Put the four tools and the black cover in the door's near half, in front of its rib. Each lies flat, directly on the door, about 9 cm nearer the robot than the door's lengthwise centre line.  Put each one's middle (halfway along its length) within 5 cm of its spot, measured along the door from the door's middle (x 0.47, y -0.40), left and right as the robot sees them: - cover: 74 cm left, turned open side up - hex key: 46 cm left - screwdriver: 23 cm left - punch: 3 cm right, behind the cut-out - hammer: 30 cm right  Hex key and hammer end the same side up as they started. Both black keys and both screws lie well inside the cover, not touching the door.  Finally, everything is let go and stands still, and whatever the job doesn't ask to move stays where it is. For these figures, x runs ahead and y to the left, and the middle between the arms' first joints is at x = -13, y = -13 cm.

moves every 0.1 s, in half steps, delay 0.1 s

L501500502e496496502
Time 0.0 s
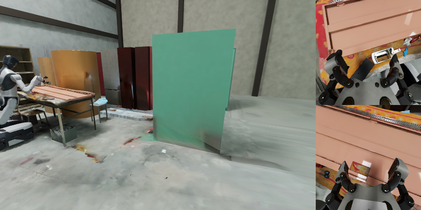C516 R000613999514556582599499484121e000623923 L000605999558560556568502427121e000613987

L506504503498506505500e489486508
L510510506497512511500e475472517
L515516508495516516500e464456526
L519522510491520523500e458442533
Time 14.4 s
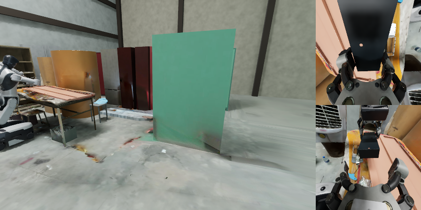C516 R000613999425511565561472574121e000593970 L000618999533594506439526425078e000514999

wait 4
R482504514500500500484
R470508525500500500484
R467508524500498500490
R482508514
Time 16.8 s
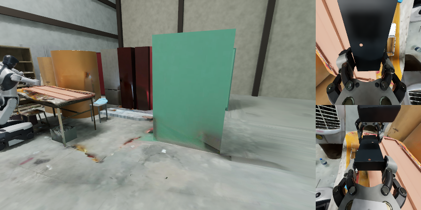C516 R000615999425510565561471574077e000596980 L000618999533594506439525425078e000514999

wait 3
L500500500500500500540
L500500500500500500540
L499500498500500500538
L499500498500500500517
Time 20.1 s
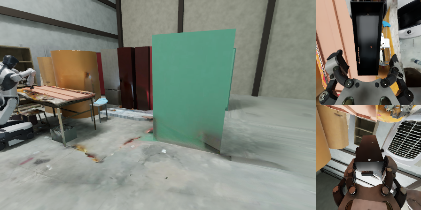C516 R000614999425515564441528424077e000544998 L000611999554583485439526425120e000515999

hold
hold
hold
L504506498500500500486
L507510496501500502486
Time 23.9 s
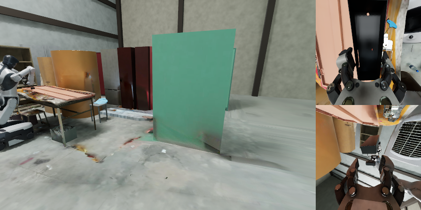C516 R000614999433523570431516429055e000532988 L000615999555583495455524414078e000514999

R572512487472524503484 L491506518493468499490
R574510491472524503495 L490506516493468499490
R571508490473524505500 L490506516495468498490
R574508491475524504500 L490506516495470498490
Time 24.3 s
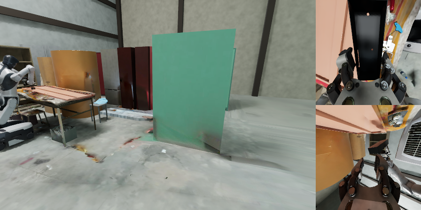C516 R000617999444536574420500440032e000527980 L000616999556582505478521405078e000513999

R573510489475524504500 L492506515493470499490
R574510491475524504500 L491506518493468499490
R571508490473524505500 L490506516493470499490
R574508491473524505500 L490508516493470499490
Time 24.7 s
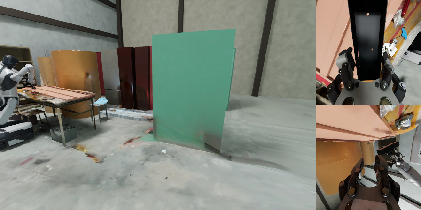C516 R000620999456550575411487456032e000522971 L000616999555582514501516401078e000512999

R572506492475524504500 L491506518496468500490
R574508491475524504500 L490508514494468501490
R571508490476524506500 L490508512493470499490e500500500
R573508489476526506500 L492508515495470498490e498502501
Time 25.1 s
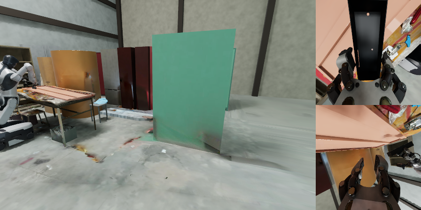C516 R000623999466563570406477475032e000518962 L000617999551583524525513404078e000510999

R572508487476526506500 L495506516494470497490
R571506485478526505500 L495506516493470499490
R570508484478526505500 L493510517493470499490
R570508479478528505500 L494512514495470498490
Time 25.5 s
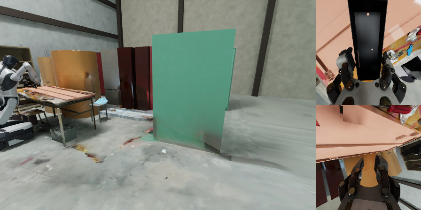C516 R000626999475574563405470497032e000516956 L000618999546583533547509412078e000510999

R570510479478528505500 L494512514495470498490
R568510476478528505500 L496510513493470499490
R568510474480530506500 L495510516493470499490
R566510470480530506500 L495512516495470498490
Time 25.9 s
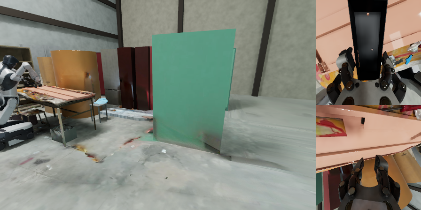C516 R000628999484583554408468522032e000514951 L000619999538584540567505426078e000510999

R565510469480530506500 L494512519495470498490
R564510467482530505500 L494512519495470498490
R562512463483532507500 L494510519496470500490e499510512
R561512461483532507500 L494512519496470500490e500512513
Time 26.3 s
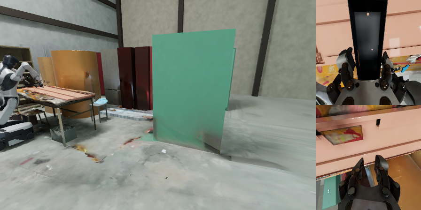C516 R000631999491589544416469545032e000514948 L000621999529585545582502444078e000511999

R560512460485532506500 L497512520496470497490
R558510456485534506500 L494512519495470498490
R557512454485534506500 L494514519495470498490
R555512453487534505500 L496514522496468497490
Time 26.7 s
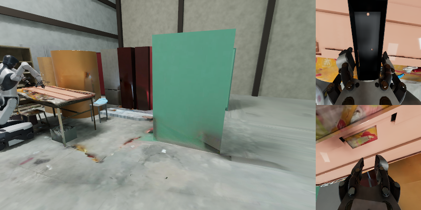C516 R000633999497594535431473567032e000514944 L000623999518586548594500465078e000513999

R551512451487534505500 L495514521497468499490
R550512449489534506500 L496514522497470499490
R550512449491534505500 L496514522497470499490
R548512446490534503500 L494516523497470499490
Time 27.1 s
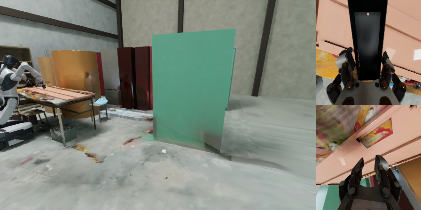C516 R000636999502596527451477584032e000514941 L000626999507587549599499489078e000516999

R546510445490534503500 L496516522497470499490
R545510443493536504500 L494516523497470499490
R545512443492536502500 L494516523497470499490
R542512442492536502500 L492518524497470499490
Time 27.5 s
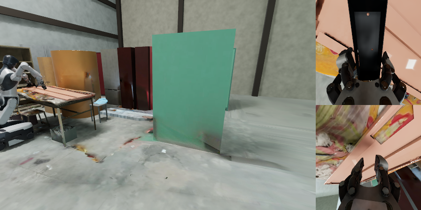C516 R000638999505598520474482595032e000514938 L000628999496588547599498512078e000520999

R539510441494534501500 L495518525497470499490
R540510439494534501500 L494518523498468501490
R537512438495536503500 L494516523498468501490
R540512439494536501500 L494518523497470499490
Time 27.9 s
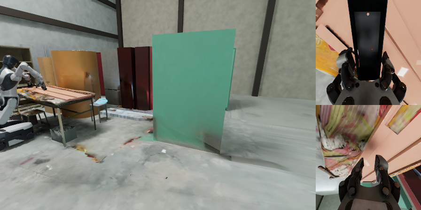C516 R000640988509599514498486599032e000515934 L000631999485589543593498536078e000525999

R539512437494534501500e499498498 L493518526497470499490
R538512439494534501500e498498501 L493518526498470501490
R539510437494536501500 L493516526498470501490
R538512435494536501500 L492518524497468499490
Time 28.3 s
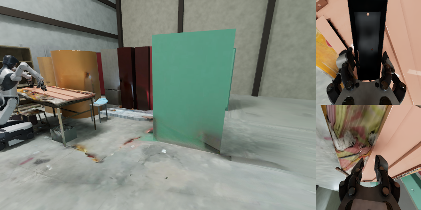C516 R000642976510599508524490597032e000515933 L000634999476590537582499557078e000532999

R538512435494534501500 L492518524498468501490e554538517
R539512437494534501500 L492518524498470501490e561540513
R539512437494536501500 L489516526499470503490
R535512441492532502500 L487522518499482503490
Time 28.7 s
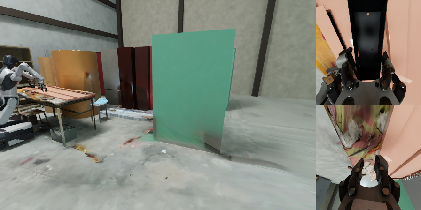C516 R000644964511599501547494588032e000516932 L000637999469591528566500575078e000540999

R528512449494526501500 L495528507
R523510458496522500500 L499528498e523514501
R513508473496514502500 L500516500e526504498
R509506477496510502500 L494510501
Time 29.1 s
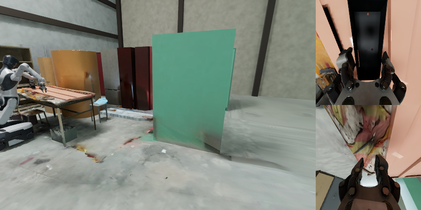C516 R000645955510599496562496579032e000518932 L000642999467591526562500578078e000545999

R509506477496510502500 L495512503
R510506477496512502500 L496514500
R510506479498510501500 L497512499
R507506483497508499500 L498510501e521504498
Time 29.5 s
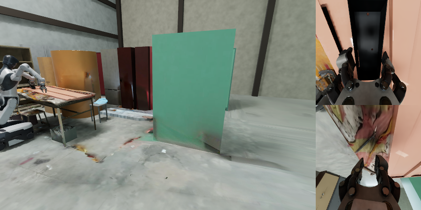C516 R000646952509599494567498574032e000519932 L000644999467591526563501578078e000547999

R505506484498506501500e501502511 L498508501e525504496
R504504487498506501500 L494506501
R505502484497506499500 L494506501
R506502486497506499500 L496508500
